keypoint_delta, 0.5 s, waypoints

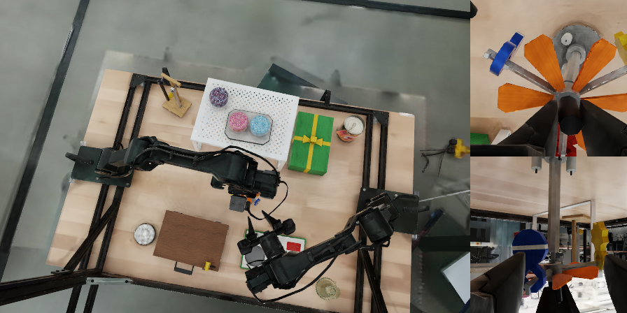R 68 1020 89, -37 43 83, -92 -1 -40, 43. L 34 989 170, 14 99 -3, -97 14 22, 11. Camera 1147, 0 96 27, 100 0 0

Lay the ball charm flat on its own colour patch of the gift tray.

R500500500496500498504500502 L500500499513498505487502499
